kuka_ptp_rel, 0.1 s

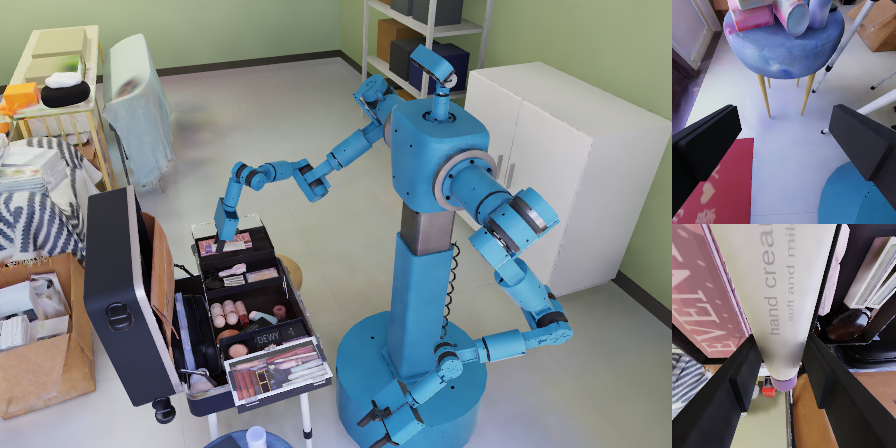R joints 143 -84 46 72 27 -93 37, 615 -323 190, 34 1 -94, -3 100 0, 33. L joints -50 -92 104 -116 26 32 -20, 331 409 14, 74 -1 -67, -2 -100 0, 72. Torso joints 144. Base. Camera 668 1195 1284, -25 -79 -56, -95 30 0

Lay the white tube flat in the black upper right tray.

R: PTP_REL {A1 -0.23, A2 -0.01, A3 -0.11, A4 -0.37, A5 -0.24, A6 0.55, A7 -0.09}
R: GRIP(19.8)
